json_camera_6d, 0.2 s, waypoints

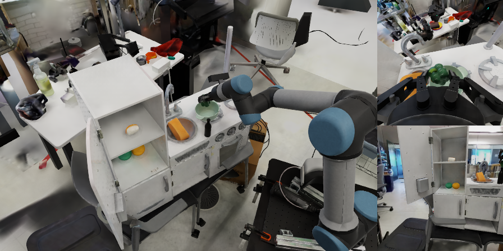R 80 -123 1340, -44 12 89, 87 -21 45, 49. Camera 1312, 0 -68 -74
{"arm": {"position": [0.080, -0.123, 1.340], "rotation": [-0.243, -0.970, 0.011, 0.866, -0.212, 0.453], "gripper": 0.049}}

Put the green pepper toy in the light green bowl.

{"arm": {"position": [0.084, -0.129, 1.343], "rotation": [-0.245, -0.969, 0.001, 0.863, -0.218, 0.457], "gripper": 0.009}}
